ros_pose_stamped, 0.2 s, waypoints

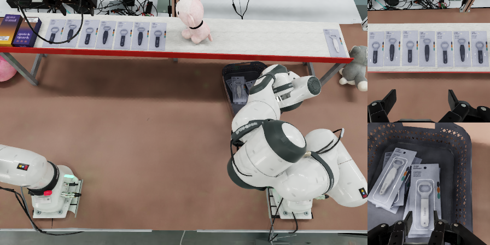R 419 -455 61, 39 16 -91, 33 -94 -3, 40. L 461 310 520, 24 0 -97, -2 -100 0, 88. Camera -165 -25 1075, 40 -2 -92, 0 -100 2
right_pose: {position: {x: 0.4194, y: -0.4546, z: 0.0608}, orientation: {x: -0.963, y: -0.160, z: -0.211, w: 0.049}}
right_gripper: {position: 0.0402}
left_pose: {position: {x: 0.4606, y: 0.3096, z: 0.5198}, orientation: {x: 0.992, y: -0.009, z: 0.122, w: 0.001}}
left_gripper: {position: 0.0884}

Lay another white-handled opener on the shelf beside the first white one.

right_pose: {position: {x: 0.4262, y: -0.4523, z: 0.0413}, orientation: {x: -0.964, y: -0.161, z: -0.209, w: 0.040}}
right_gripper: {position: 0.0400}
left_pose: {position: {x: 0.4605, y: 0.3094, z: 0.5199}, orientation: {x: 0.992, y: -0.009, z: 0.122, w: 0.001}}
left_gripper: {position: 0.0889}
